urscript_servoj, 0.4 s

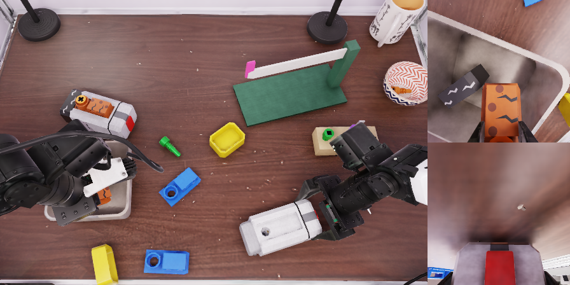R joints 32 88 39 -33 -32 104, 158 -194 37, -19 50 -84, -93 -36 0, 75. L joints -47 78 54 -57 -8 19, 185 233 109, 20 -2 -98, -89 -41 -18, 30. Camera 3 0 723, 43 0 -90, 0 -100 0
servoj([0.5659, 1.5297, 0.6760, -0.5782, -0.5653, 1.8072]) # right
rq_move(53) # right
servoj([-0.8229, 1.3548, 0.9429, -0.9993, -0.1399, 0.3318]) # left
rq_move(175) # left

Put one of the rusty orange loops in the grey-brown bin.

rq_move(164) # right
servoj([-0.8027, 1.3788, 0.9342, -0.9545, -0.1440, 0.3457]) # left
rq_move(255) # left
